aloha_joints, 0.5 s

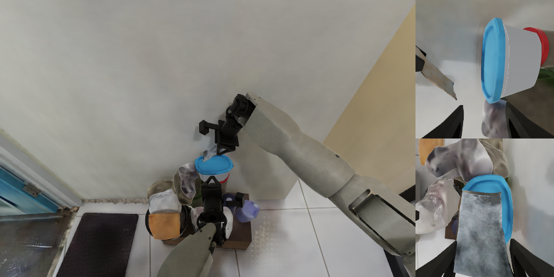R joints -43 -21 51 80 25 -38 82, 614 22 699, -3 35 -94, 100 5 -1, 51. L joints -9 18 -36 -107 -73 38 16, 501 44 636, 93 -4 -37, -37 -10 -92, 42. Torso joints -472. Base. Camera 157 59 1318, 63 0 -78, 0 -100 -1
[-0.159, 0.314, -0.626, -1.872, -1.278, 0.671, 0.280, 0.47, -0.749, -0.366, 0.891, 1.403, 0.436, -0.668, 1.431, 0.57, -0.472, 0.000, 0.000, 0.000]

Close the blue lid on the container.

[-0.207, 0.187, -0.608, -1.700, -1.396, 0.679, 0.010, 0.43, -0.774, -0.358, 0.946, 1.380, 0.420, -0.684, 1.401, 0.54, -0.472, 0.000, 0.000, 0.000]
